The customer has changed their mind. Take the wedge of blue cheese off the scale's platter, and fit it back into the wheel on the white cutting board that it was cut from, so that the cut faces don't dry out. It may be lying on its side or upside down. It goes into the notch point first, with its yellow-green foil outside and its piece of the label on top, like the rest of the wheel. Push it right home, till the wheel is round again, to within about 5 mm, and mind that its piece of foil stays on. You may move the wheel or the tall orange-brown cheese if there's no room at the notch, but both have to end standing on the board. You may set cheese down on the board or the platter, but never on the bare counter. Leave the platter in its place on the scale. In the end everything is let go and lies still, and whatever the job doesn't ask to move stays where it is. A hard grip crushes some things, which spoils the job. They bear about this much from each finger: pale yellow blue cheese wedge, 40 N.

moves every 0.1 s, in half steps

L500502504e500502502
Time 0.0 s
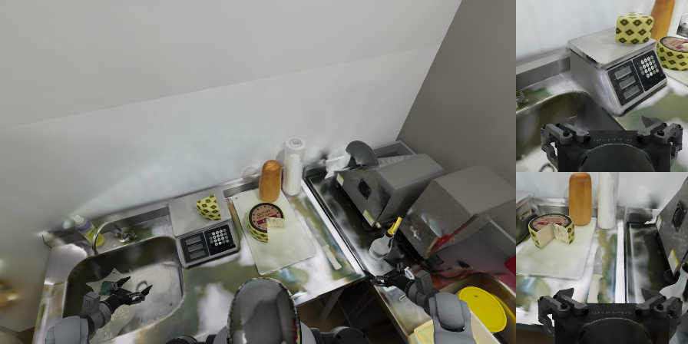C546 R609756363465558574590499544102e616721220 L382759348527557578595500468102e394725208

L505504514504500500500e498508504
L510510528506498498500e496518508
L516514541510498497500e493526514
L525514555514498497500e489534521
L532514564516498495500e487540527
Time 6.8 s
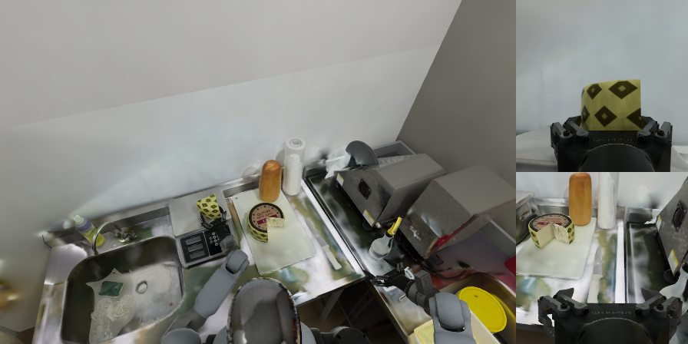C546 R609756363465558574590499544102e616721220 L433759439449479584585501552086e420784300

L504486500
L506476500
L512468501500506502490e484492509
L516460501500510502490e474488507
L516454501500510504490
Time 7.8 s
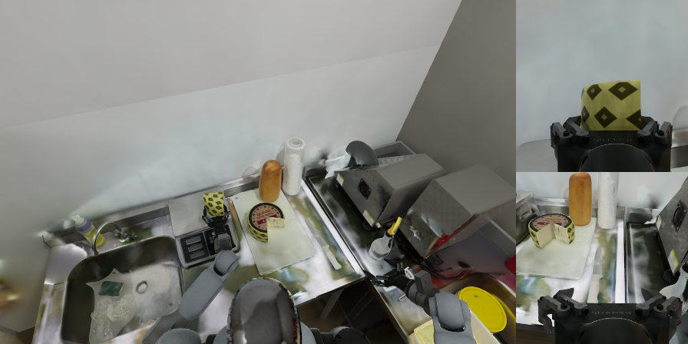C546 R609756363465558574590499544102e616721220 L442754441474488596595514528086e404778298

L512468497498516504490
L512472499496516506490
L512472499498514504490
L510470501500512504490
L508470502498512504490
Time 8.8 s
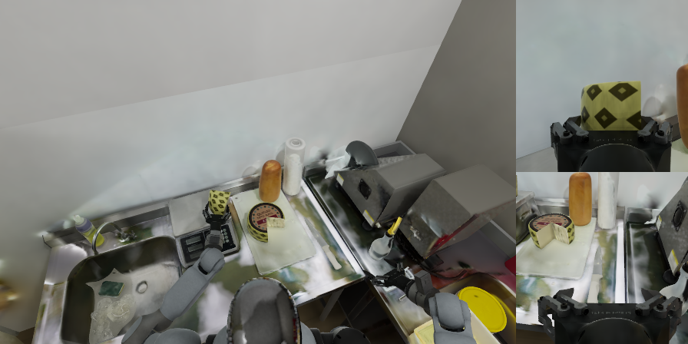C546 R609756363465558574590499544102e616721220 L448752441498499600597523502085e390768297

L504474500500508502490e474474507
L508472502500512504490e466466508
L508470502500514504490
L512474499498514502490
L504472500500508502490
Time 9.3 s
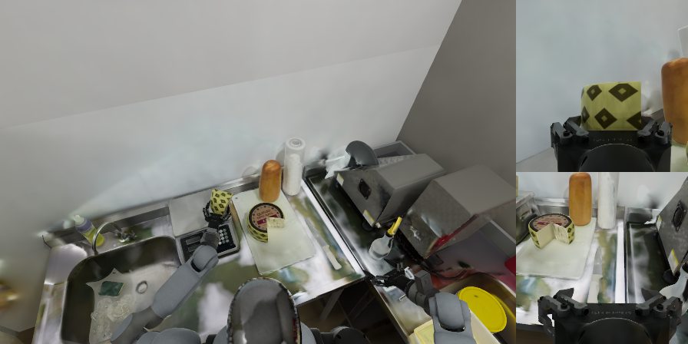C546 R609756363465558574590499544102e616721220 L450752441509504600596526490085e384762297

L504468502502508504490
L508472502500514504490
L502472502502508502490e476470505
L494472502e488484507
L502480502
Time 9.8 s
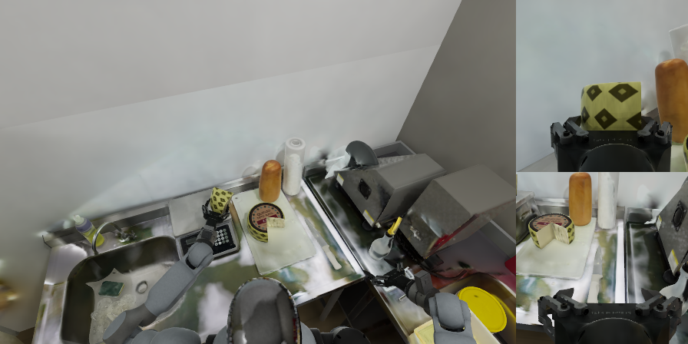C546 R609756363465558574590499544102e616721220 L450749441515506599595528484085e380757298

L504484500
L502482500
L502480500
L502484500
L500488500
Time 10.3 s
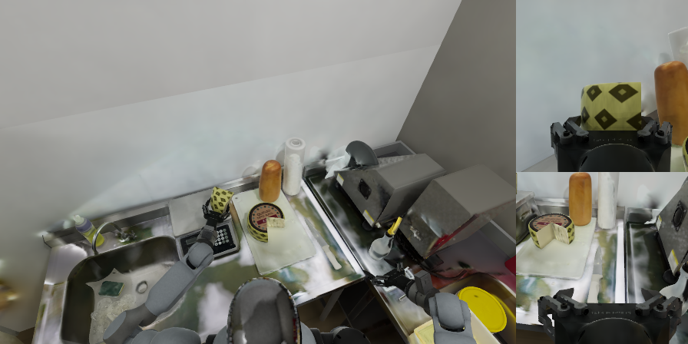C546 R609756363465558574590499544102e616721220 L451748441515505599595528484085e380757298

L498492500
L498494500
hold
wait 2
L502498502e500500502
L510496501502502504490e500500504
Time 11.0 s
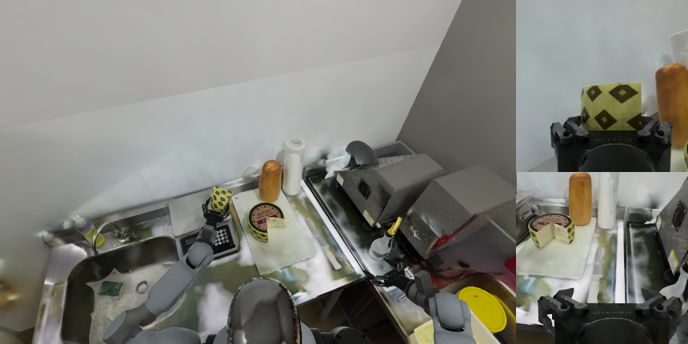C546 R609756363465558574590499544102e616721220 L451747441515504599595528484085e380757298

L524496499504506508490e502500506
L540500496505510510490e504500508
L550496497507512514490e505500512
L560492495509516518490e507500516
L570494492511518519490e507500518
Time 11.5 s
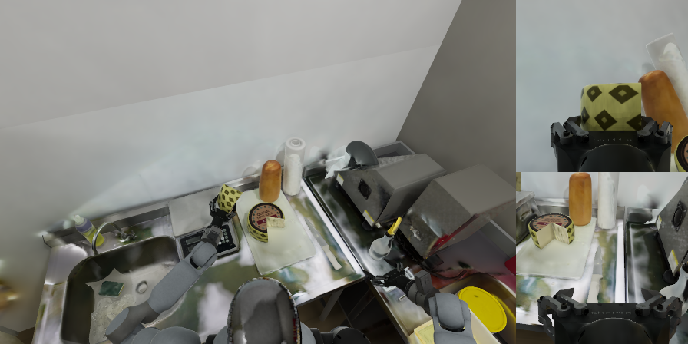C546 R609756363465558574590499544102e616721220 L462743440526498597588542478085e381757301

L578496490513518523490e509500522
L587500485514520527490e511500523
L595502479514522529490e511500525
L599506475516524531490e512498527
L603512470516524535490e512496529
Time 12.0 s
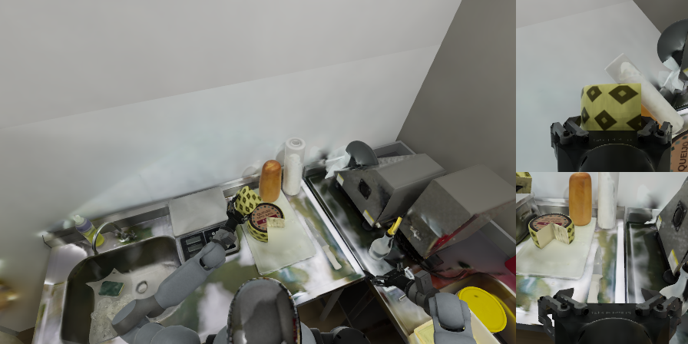C546 R609756363465558574590499544102e616721220 L486741435546493589567568471085e384756308

L602522468516524539490e512496531
L602528464518524541490e514494531
L598536461518524543490e514494531
L594544459519524545490e514492531
L586548459521522545490e514490533
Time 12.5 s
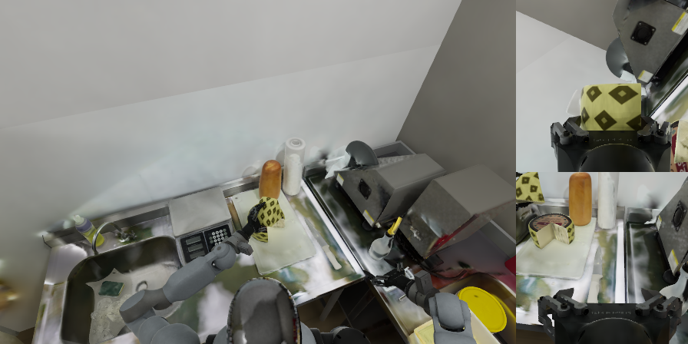C546 R609756363465558574590499544102e616721220 L509747426565499576531592474085e387755315

L578554462523520547490e514488533
L570560464523518549490e516488535
L558562469523516549490e516486533
L547560473523514549490e516486533
L535560480525512549490e516484533
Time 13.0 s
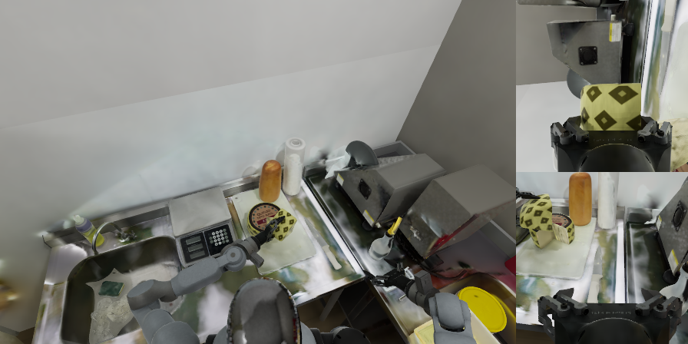C546 R609756363465558574590499544102e616721220 L526760416574516566483598496085e390751324

L527556486527510547490e516482531
L520552493526506545490e516484531
L512544497528504543490e516482529
L506536502528504541490e514482527
L500530508528502537490e513482525
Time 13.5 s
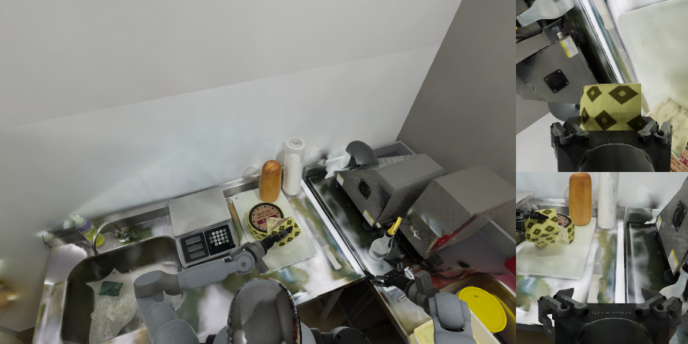C546 R609756363465558574590499544102e616721220 L531772414569529567442577526085e394746332

L497520512528502533490e511482523
L495516512526500531490e511484521
L493508514526498527490e511486519
L495504512523498523490e511486517
L493502512519498519490e509486516
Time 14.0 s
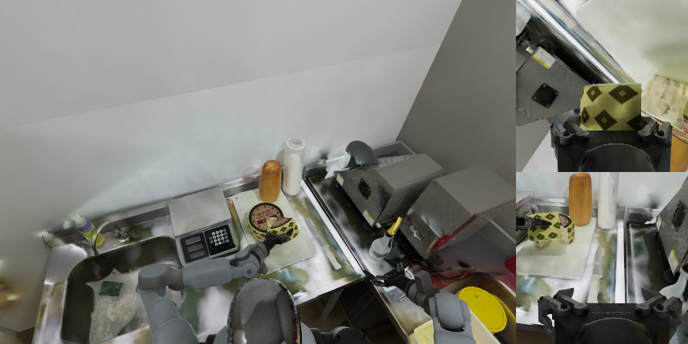C546 R609756363465558574590499544102e616721220 L529773417561530573425551542085e397742337

L495500512517498515490e507488512
L495498510515498511490e507492510
L496498508510498507490e504494506
L496500506506498504490e502496504
L498500504e500500502
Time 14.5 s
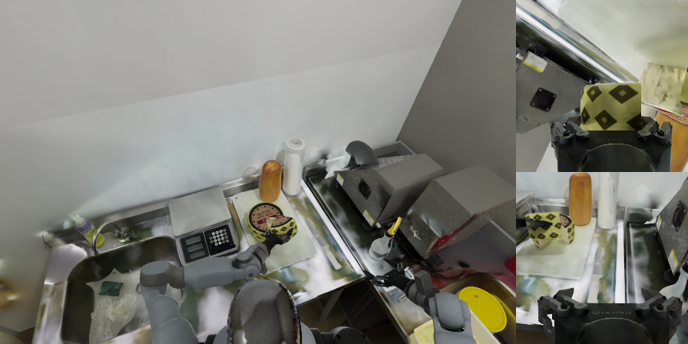C546 R609756363465558574590499544102e616721220 L529772418559528576421540547085e398740339

L496502504
L496500504
L498500504
L498502504
hold
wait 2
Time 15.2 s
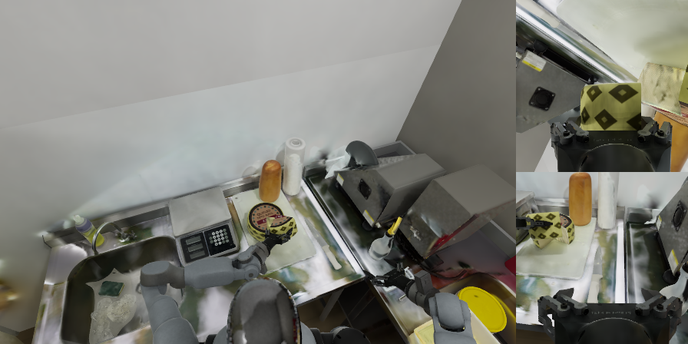C546 R609756363465558574590499544102e616721220 L529772419558527577421540546085e399741340

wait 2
L498502502502496504490
L498506506504492508490
L501512510507486514490
L499518514511480517490
L501520514511480519490
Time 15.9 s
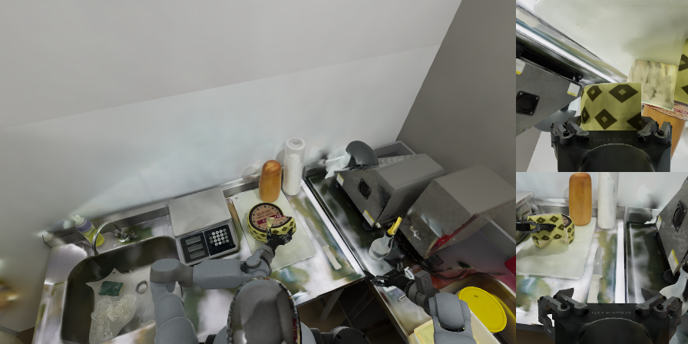C546 R609756363465558574590499544102e616721220 L528775421545527585412528538085e406743343

L499528514511480519490
L499522510509486514490
L498526508507486514490
L495526512509480518490
L498526508507484516490
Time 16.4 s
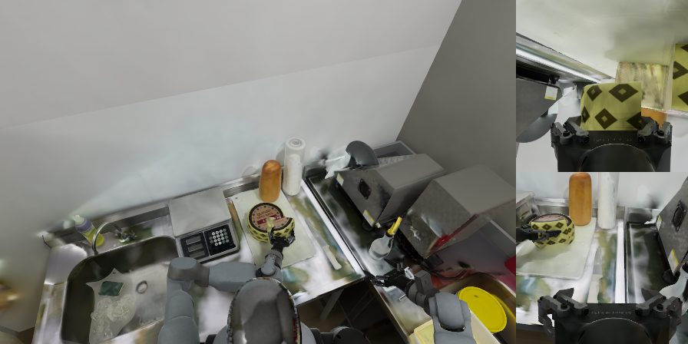C546 R609756363465558574590499544102e616721220 L528780423527525593404513525085e420748347

L498526506507488514490
L492526508507488512490
L496528506505492510490e525534487
L494522506505492510490e521538481
L494514506502492506490
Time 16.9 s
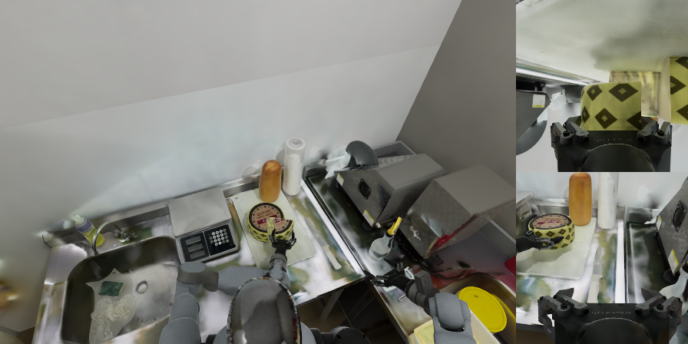C546 R609756363465558574590499544102e616721220 L527786424518522596402504517085e427754345

L498510506
L496512506500496504490
L496514504e505528480
L498512502e503534474
L494514502
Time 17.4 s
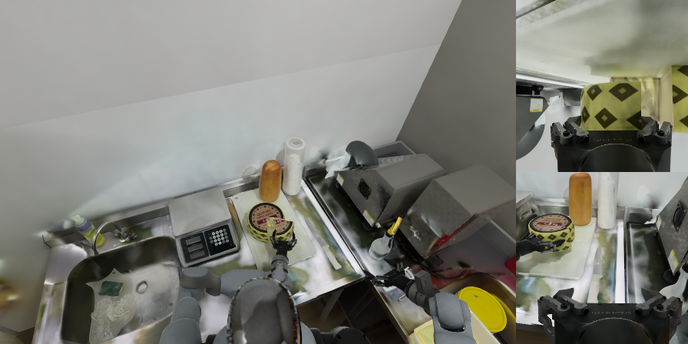C546 R609756363465558574590499544102e616721220 L528789425516522596401502516085e429759342

L494510506502498502490
L496508504
L498510502502498502490e505522482
L500512500e505526478
L498512502
